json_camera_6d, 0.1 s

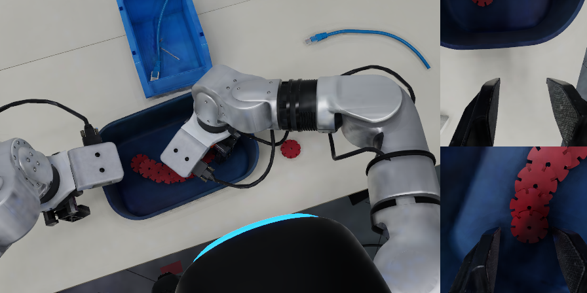R -20 8 705, -10 45 89, -79 -58 20, 45. L -194 70 599, 12 26 96, 34 90 -29, 41. Camera 693, 0 -30 -96
{"right": {"position": [-0.020, 0.008, 0.705], "rotation": [-0.608, 0.676, -0.417, -0.787, -0.581, 0.205], "gripper": 0.045}, "left": {"position": [-0.194, 0.070, 0.599], "rotation": [0.933, -0.359, -0.022, 0.338, 0.897, -0.286], "gripper": 0.041}}

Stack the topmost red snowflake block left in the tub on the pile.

{"right": {"position": [-0.023, 0.006, 0.703], "rotation": [-0.597, 0.686, -0.416, -0.795, -0.576, 0.190], "gripper": 0.045}, "left": {"position": [-0.195, 0.070, 0.599], "rotation": [0.933, -0.359, -0.019, 0.339, 0.896, -0.286], "gripper": 0.040}}
